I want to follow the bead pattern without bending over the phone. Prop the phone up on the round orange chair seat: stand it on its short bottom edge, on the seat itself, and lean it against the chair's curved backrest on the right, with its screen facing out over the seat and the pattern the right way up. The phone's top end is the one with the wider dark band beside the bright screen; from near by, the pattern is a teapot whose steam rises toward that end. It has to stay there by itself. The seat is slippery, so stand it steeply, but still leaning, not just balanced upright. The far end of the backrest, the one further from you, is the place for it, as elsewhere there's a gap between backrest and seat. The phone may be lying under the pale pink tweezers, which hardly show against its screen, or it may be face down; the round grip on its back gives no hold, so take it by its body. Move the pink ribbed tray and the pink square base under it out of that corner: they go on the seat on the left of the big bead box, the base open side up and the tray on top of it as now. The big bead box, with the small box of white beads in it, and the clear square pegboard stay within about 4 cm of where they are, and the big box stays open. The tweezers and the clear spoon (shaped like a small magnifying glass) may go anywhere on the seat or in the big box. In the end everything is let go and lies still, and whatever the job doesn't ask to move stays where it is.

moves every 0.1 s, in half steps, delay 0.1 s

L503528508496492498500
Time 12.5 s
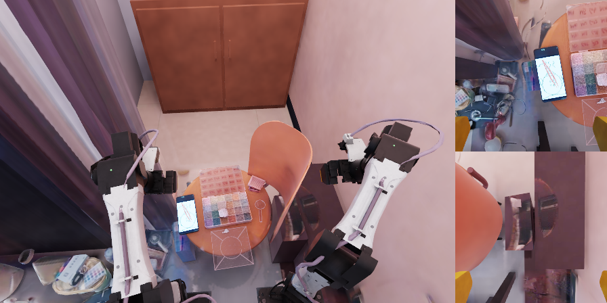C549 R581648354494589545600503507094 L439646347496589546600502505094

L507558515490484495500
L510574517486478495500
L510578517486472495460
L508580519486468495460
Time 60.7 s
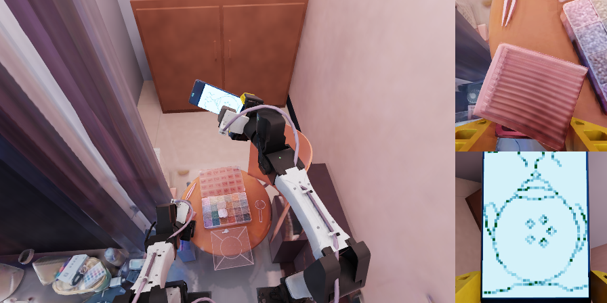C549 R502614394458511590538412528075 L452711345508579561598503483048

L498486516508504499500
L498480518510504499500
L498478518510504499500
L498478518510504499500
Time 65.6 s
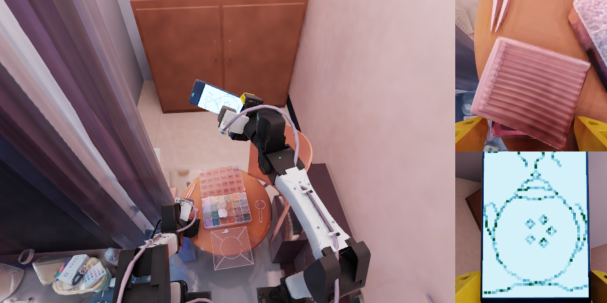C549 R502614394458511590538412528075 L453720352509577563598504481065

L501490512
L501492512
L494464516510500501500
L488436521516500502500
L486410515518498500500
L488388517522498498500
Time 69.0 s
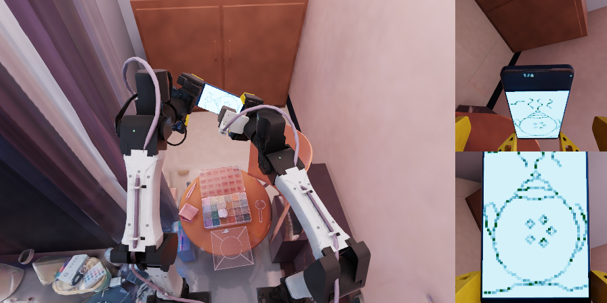C549 R502614394458511590538412528075 L470598386526541588542414528093

L503488514506498499500
L503490512
L503494514504498498500
L505498515
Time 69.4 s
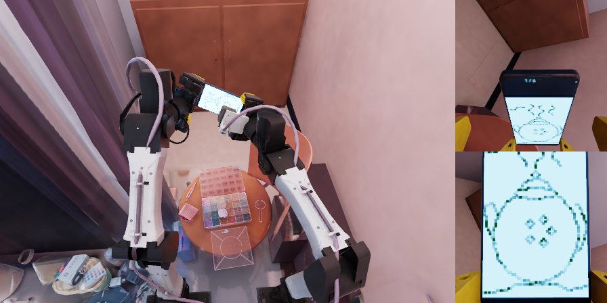C549 R502614394458511590538412528075 L471600388526541588541413529093

L503496512502498500500
L501492508
L499486506
L500478500508500501500
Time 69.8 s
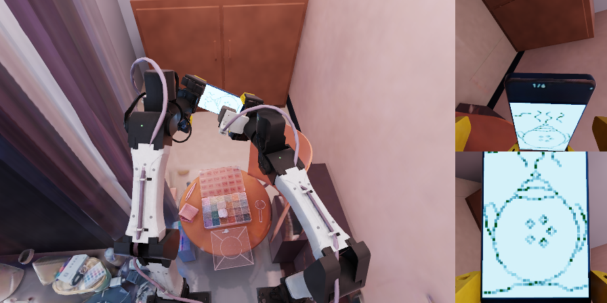C549 R502614394458511590538412528075 L471603390525544586541414531093

L499470494510500499500
L499470494510500499500
L499470494510500499500
L499470494510500499500
L499470494510500499500
L499470494510500499500
L499470494510500499500
L501476494508500501500
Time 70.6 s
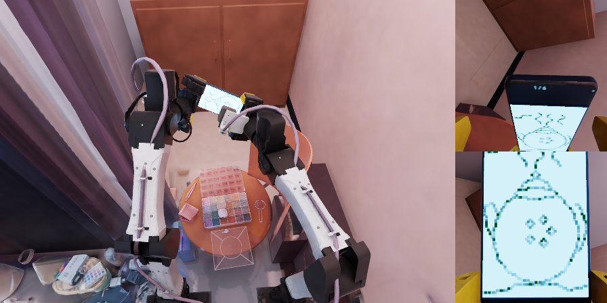C549 R502614394458511590538412528075 L471601390525542587540414530093

L500486496
L500492498
hold
hold
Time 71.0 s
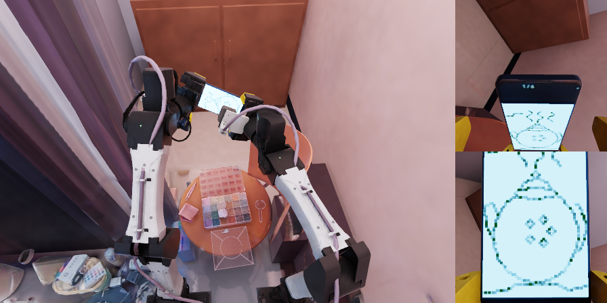C549 R502614394458511590538412528075 L471600390525540588540413529093

hold
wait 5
L511510515
L517514526500500500500
L523518532
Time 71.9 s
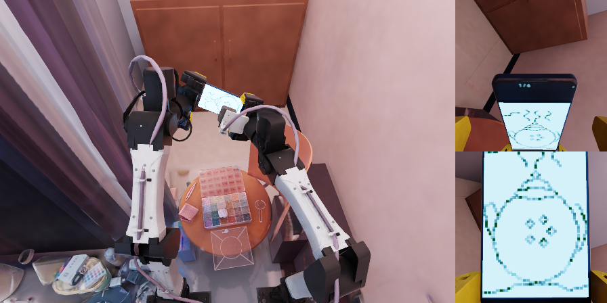C549 R502614394458511590538412528075 L472599390525540588541413528093

L517518530
L511524527
L509522525
L508518521
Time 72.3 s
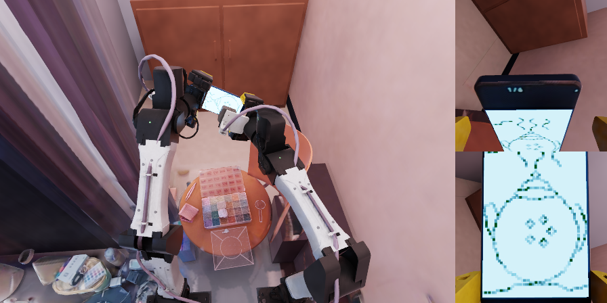C549 R502614394458511590538412528075 L475601394525539588541413527093

L508520519
L508526521
L510530523
L508528521
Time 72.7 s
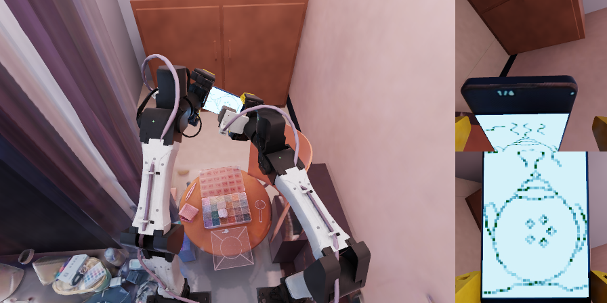C549 R502614394458511590538412528075 L477601396525538589541413525093

L504524517
L501520512
L501516510
L501514508
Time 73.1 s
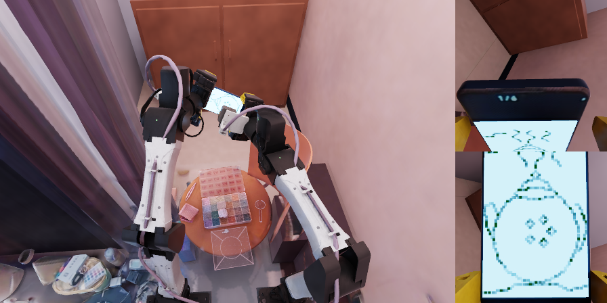C549 R502614394458511590538412528075 L478602397525539589541413527093

L501514508
L501514508
L501514508
L501514508
L501514506
L500512504
L500506502
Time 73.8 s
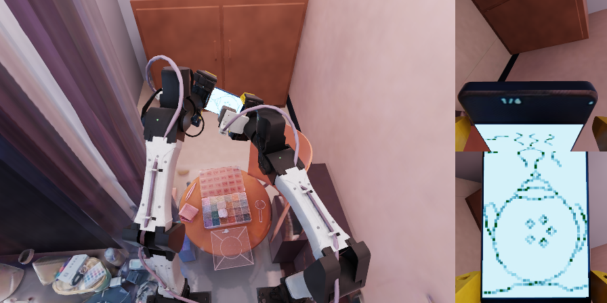C549 R502614394458511590538412528075 L478603398525540588541413528093

hold
hold
hold
L500500500502500500460
